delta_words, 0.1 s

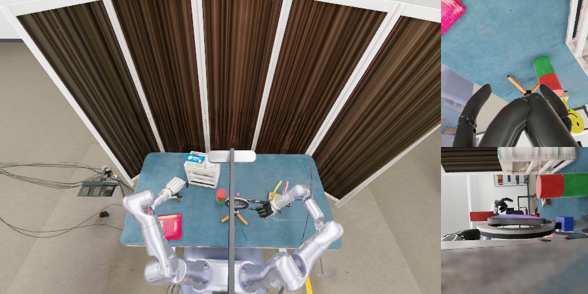R 183 1079 408, -92 3 39, 1 100 -6, 88, tips -20 79 134, -31 150 144, -31 74 86, -43 74 67, -58 71 57. L -225 1078 495, 48 87 -13, 46 -13 88, 59, tips 24 88 128, 45 133 145, 34 77 77, 47 83 63, 62 81 51. Camera 1289, 0 79 62, 100 0 0

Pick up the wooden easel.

R right 0 open 6t500500500i500499500 L left 28 down 14 away 7 tipnear 1 ccw 6 tipright 2 open 8t500500500i500501500
